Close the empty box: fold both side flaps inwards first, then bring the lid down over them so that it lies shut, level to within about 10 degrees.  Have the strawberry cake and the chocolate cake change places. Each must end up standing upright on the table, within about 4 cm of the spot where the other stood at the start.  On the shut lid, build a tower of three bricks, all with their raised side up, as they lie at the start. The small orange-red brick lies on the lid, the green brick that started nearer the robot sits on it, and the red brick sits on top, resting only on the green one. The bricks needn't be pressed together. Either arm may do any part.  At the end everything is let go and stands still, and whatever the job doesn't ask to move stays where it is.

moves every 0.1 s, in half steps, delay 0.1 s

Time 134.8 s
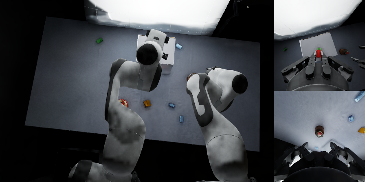C577 R577794340480591537412500452085e565686215 L521770359514591539593501464015e479692224

L511516517
L511514517
L509512516
L509510516
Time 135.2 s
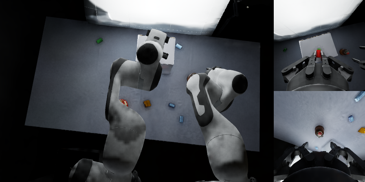C577 R577794340480591537412500452085e565686215 L522771360514591539593501464015e479693225

L510510514
L510510514
L509508511
L506504508
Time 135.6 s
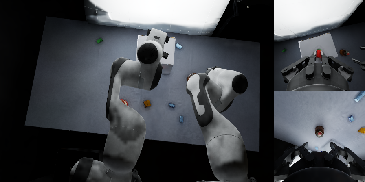C577 R577794340480591537412500452085e565686215 L522772361514591539593500464015e479694226

L504500506
hold
hold
hold
